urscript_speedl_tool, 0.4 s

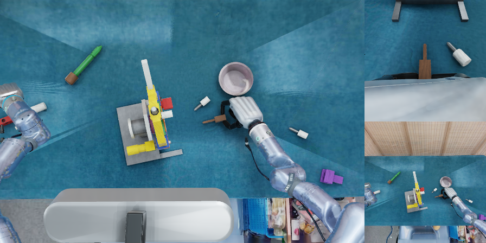R 131 1124 198, -70 70 -16, -21 0 98, 17, tips -14 95 111, -33 107 139, -35 76 91, -47 74 74, -61 70 60. L -510 1100 222, 8 97 -22, -53 23 81, 35, tips 10 93 121, 30 119 147, 31 83 91, 43 84 73, 56 79 58. Camera 1152, 0 99 16, 100 0 0

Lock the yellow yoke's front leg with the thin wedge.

speedl(in_tool([0.109, -0.038, -0.015, -0.04, 0.17, -0.02]), a=5) # right
rq_move(255) # right
set_thumb([0.000, 0.000, 0.000]) # right
set_index([0.000, 0.000, 0.000]) # right
set_middle([0.000, 0.000, 0.000]) # right
set_ring([0.000, 0.000, 0.000]) # right
set_little([0.000, 0.000, 0.000]) # right
speedl(in_tool([0.000, 0.000, 0.000, 0.00, 0.00, 0.00]), a=5) # left
rq_move(151) # left
set_thumb([0.000, 0.000, 0.000]) # left
set_index([0.000, 0.000, 0.000]) # left
set_middle([0.000, 0.000, 0.000]) # left
set_ring([0.000, 0.000, 0.000]) # left
set_little([0.000, 0.000, 0.000]) # left
